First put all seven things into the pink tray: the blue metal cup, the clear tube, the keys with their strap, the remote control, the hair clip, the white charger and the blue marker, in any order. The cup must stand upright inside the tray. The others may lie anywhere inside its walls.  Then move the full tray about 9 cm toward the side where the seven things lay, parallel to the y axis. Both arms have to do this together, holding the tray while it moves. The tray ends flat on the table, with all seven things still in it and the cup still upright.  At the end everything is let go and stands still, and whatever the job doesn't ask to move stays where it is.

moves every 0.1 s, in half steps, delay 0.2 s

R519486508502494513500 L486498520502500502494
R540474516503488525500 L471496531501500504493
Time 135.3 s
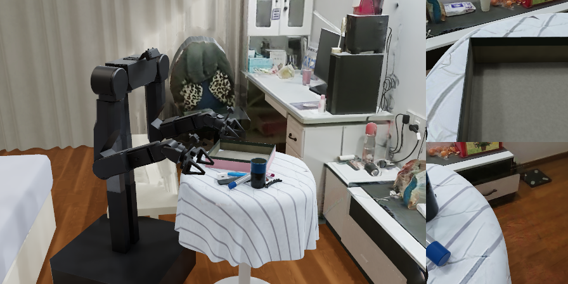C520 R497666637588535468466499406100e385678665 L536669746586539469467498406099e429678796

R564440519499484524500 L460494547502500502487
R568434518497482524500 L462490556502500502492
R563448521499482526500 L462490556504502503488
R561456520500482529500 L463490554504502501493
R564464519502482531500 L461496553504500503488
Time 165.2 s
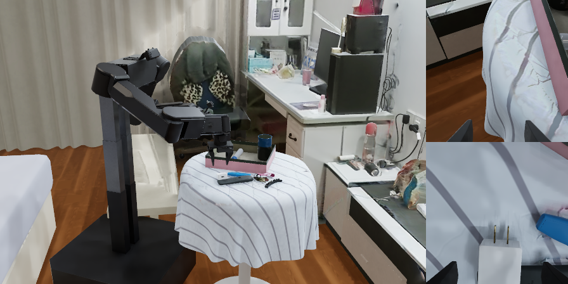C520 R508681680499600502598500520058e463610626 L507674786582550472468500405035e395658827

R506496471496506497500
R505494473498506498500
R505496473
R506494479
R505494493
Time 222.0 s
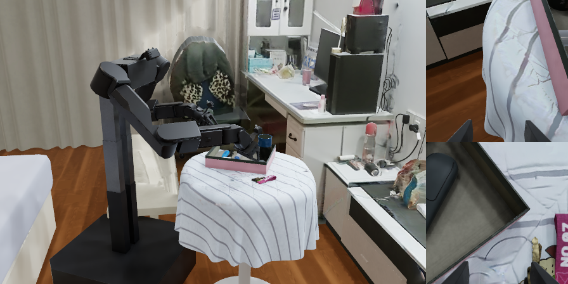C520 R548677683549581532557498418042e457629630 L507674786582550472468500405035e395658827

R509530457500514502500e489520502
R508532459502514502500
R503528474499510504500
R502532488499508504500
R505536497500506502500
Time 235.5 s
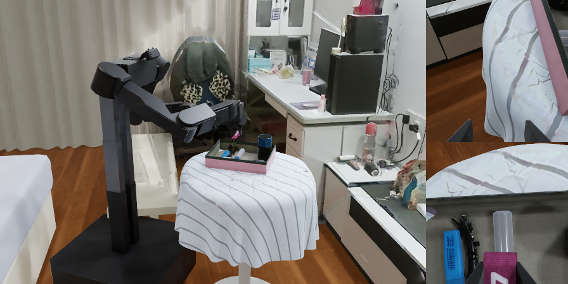C520 R532665740519586547594499465020e475622656 L507674786582550472468500405035e395658827

R480558520499496504490
R477544524
R481540523
R477544524
R479536522
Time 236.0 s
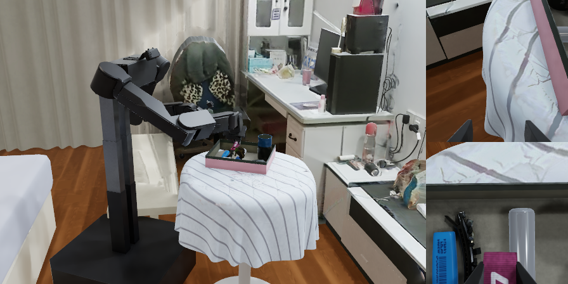C520 R530679742517586548595499469020e474627659 L507674786582550472468500405035e395658827

R484528519
R486524518
R484526517
R484526519
R486524518
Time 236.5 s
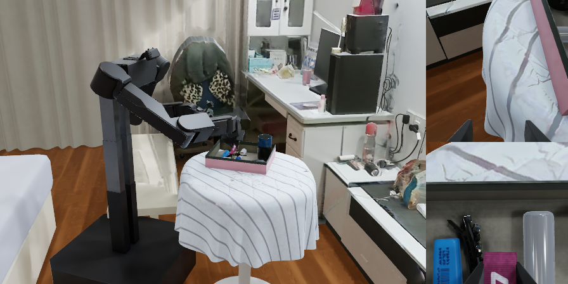C520 R528685744516586548595499469020e473630661 L507674786582550472468500405035e395658827

R484524517
R485522515
R487516514499498504523
R489508512498498502523e506494509
R491506515500498502521
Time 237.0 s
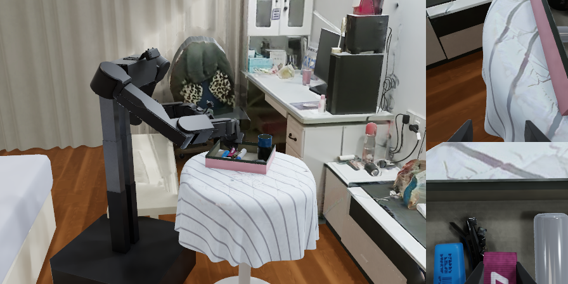C520 R527688745516586548595500469021e472631662 L507674786582550472468500405035e395658827

R489502512
R496496511
R496494511
R498496510
R499496506
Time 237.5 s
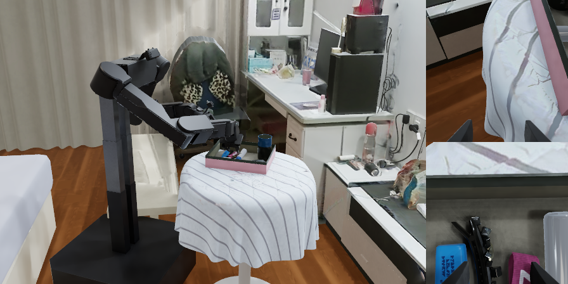C520 R526690745515587547595500469042e473631663 L507674786582550472468500405035e395658827

hold
hold
hold
R500476498500502500500
R500452498498506502500
R502436498497518504500
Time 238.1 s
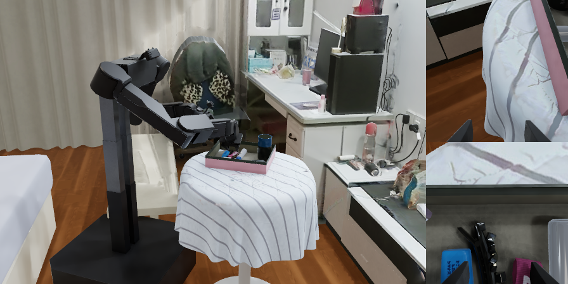C520 R526690746514587547595501469042e473631663 L507674786582550472468500405035e395658827

R507434497499530506500
R500444488498532510500
R500450478498534510500
R501458464498536510500
R501466453498534510500
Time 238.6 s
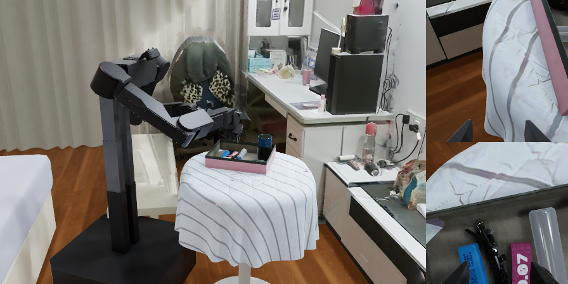C520 R527677746518591539586505449042e473629662 L507674786582550472468500405035e395658827

R504480440498536512500
R507488436496536511500e497482463
R505496434496536511500e499476463 L520496484501498504500
R509498426488534508500 L539490469502498509500
R506500430492536511500 L557474448501502506500
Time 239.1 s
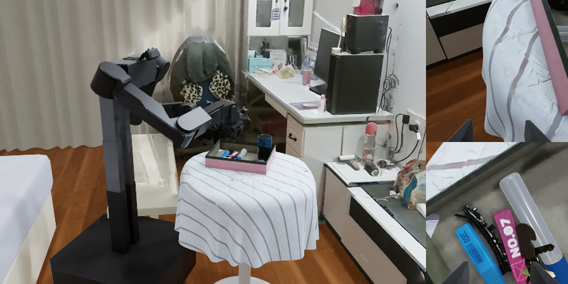C520 R527670737518593530565512425042e472629658 L507675786581552473468500405035e397659826

R505506436494536511500 L557474448503502507500
R507504434494536511500e502468470 L557474450505502507500
R510502429494538511500e506458469 L559476451505502507500
R512498419486536507500 L559480451505500507500
R509502426490536508500 L558490454504500511500
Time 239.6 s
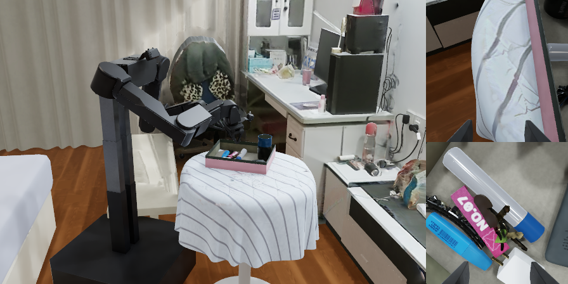C520 R528670724515597520537513408042e473625654 L518671776576560475469499405035e415668820

R503508433491536513496 L557494450502500511500
R508506428491538513500e504462478 L558496453504500511500
R513504425490538510500e508452479 L557502450504500513500
R517502414486536507500 L555506448502498511500
R510508439493524505500 L533508460498500508500
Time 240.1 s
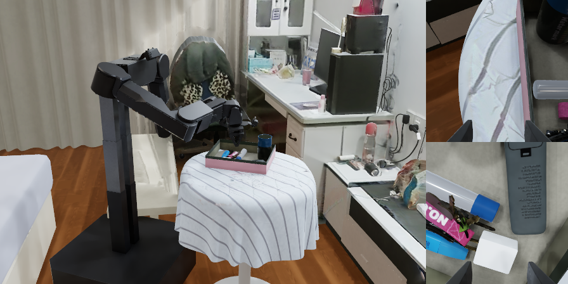C520 R528669712508599511506510401038e475618652 L532667766571568479470502405035e438673812

R502518449495522507500 L525514466500500510500e542496482
R502518451496526509500e504472491 L526516471502500511500e545492487
R504516450494524509500e506466491 L535510466503502507500
R513502447489516502500 L526504481
R510510461494516501500 L515516487503500507500
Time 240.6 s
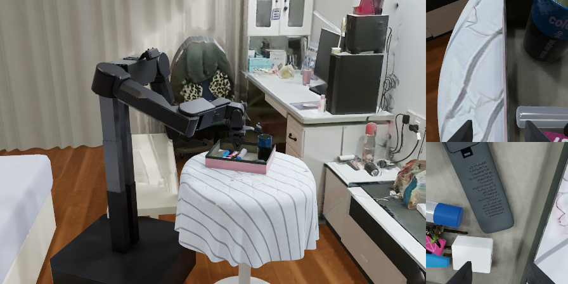C520 R529671705503600507487507401038e476612650 L539669757566572479470499405035e450673805

R502522468495514503500 L510522490503500507500
R501524474497512504500e502488498 L511518488
R500524480497510504500e504484501 L508518489e514494503
R503514476493508503500 L507518485501500504500e513494505
R509508477496510499500 L507518487
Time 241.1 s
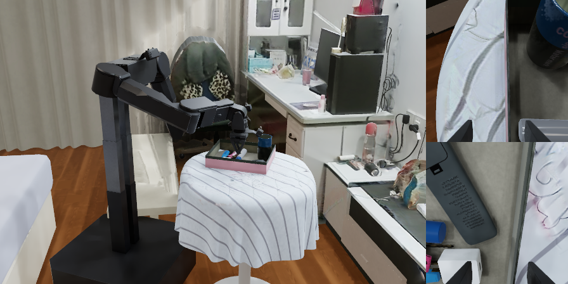C520 R530673700501600504476504403038e477609651 L544671756563575481470501405035e455672804

R503512486498510502500 L511512494
R500512492498506502500 L507510497
R501510496e503494505 L503508496
R498508502e503494505 L503502496
L503502496e509496506
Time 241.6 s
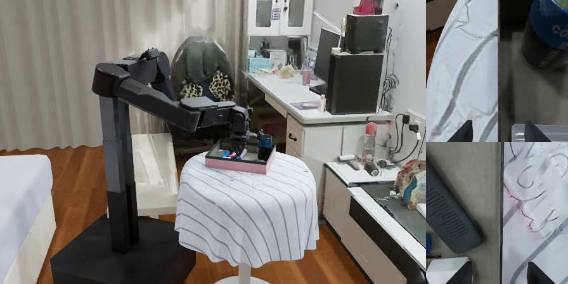C520 R530675696499600501470501405038e478607651 L545674753562576481470500404035e457672803

R504498499 L502502498
R504498499
L504500503
hold
hold
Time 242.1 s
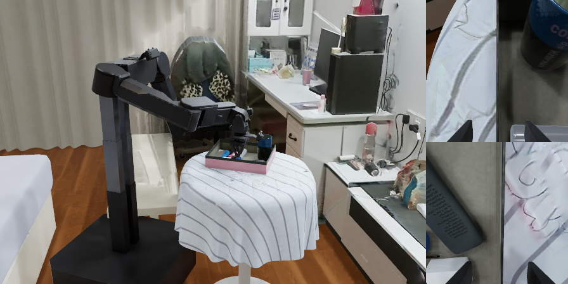C520 R530676696499600501470500405038e478607651 L545674753562576481470500404035e457671804

hold
hold
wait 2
R500520498 L500520498
R499534496 L500534498
R495540497 L494540499
